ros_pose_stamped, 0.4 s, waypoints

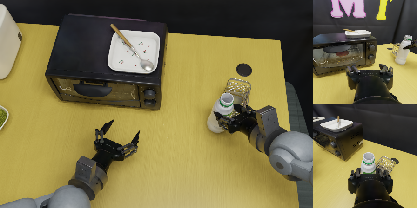R 530 -195 127, 67 38 -64, 50 -87 0, 56. L 451 91 125, 88 -30 -37, -33 -94 0, 84. Camera 94 -28 995, 45 4 -89, 8 -100 0
right_pose: {position: {x: 0.5301, y: -0.1946, z: 0.1271}, orientation: {x: -0.875, y: -0.236, z: -0.409, w: 0.108}}
right_gripper: {position: 0.0557}
left_pose: {position: {x: 0.4510, y: 0.0915, z: 0.1253}, orientation: {x: 0.816, y: -0.139, z: 0.553, w: 0.092}}
left_gripper: {position: 0.0840}

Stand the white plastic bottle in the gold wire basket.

right_pose: {position: {x: 0.5241, y: -0.1930, z: 0.2422}, orientation: {x: -0.875, y: -0.235, z: -0.409, w: 0.107}}
right_gripper: {position: 0.0499}
left_pose: {position: {x: 0.4509, y: 0.0916, z: 0.1251}, orientation: {x: 0.816, y: -0.139, z: 0.554, w: 0.092}}
left_gripper: {position: 0.0846}
